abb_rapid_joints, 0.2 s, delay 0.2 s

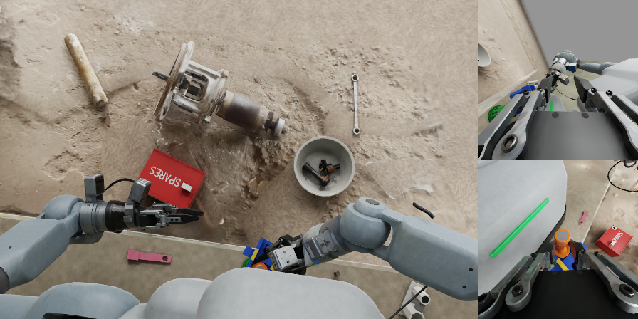R joints -29 38 -57 110 6 -4 -46, 120 3 297, -37 63 -69, 86 51 1, 31. L joints 71 -34 15 -75 -80 13 85, 211 150 404, 11 -98 19, -35 14 93, 42. Camera 100 44 1551, 21 3 -98, 14 -99 0
T_ROB_R: MoveAbsJ [-29.0,37.8,-57.3,110.3,5.7,-4.3,-45.5], vmax, fine, tool0;
T_ROB_R: g_MoveTo 31.1;
T_ROB_L: MoveAbsJ [71.0,-33.7,14.9,-75.4,-80.3,12.8,85.1], vmax, fine, tool0;
T_ROB_L: g_MoveTo 42.2;

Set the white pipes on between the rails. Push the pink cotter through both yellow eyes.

T_ROB_R: MoveAbsJ [-27.4,34.3,-56.0,112.3,7.6,-3.0,-47.5], vmax, fine, tool0;
T_ROB_R: g_MoveTo 34.2;
T_ROB_L: MoveAbsJ [73.2,-24.3,13.1,-76.2,-67.4,-4.2,76.5], vmax, fine, tool0;
